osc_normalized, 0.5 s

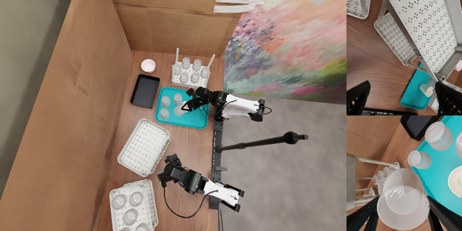R 274 -240 230, 76 21 -61, -42 -56 -71, 59. L 325 134 348, 43 -26 -87, 45 -77 45, 90. Camera 314 125 1310, 3 -27 -96, -99 -11 0

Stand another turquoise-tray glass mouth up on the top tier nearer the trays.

[-0.018, 0.302, 0.107, 0.173, -0.279, 0.189, 0.09, -0.182, -0.294, 0.095, -0.280, 0.193, -0.058, -1.00]
